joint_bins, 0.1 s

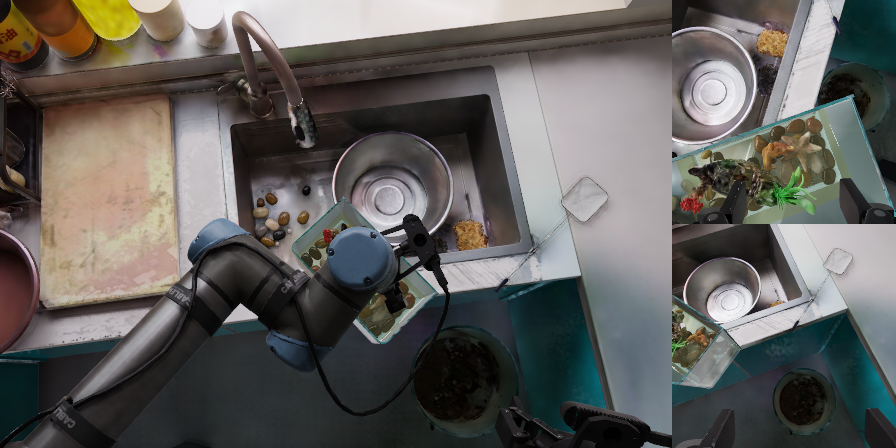R joints -73 -55 -111 -78 83 15, 377 -367 414, 48 0 -88, -1 -100 0, 88. L joints -116 -110 -82 -68 86 25, 542 -129 244, 14 -18 -97, -79 -62 -1, 68. Camera 362 -83 1216, 24 5 -97, 21 -98 0

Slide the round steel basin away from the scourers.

128 128 128 128 128 128 255 129 128 128 128 128 128 198
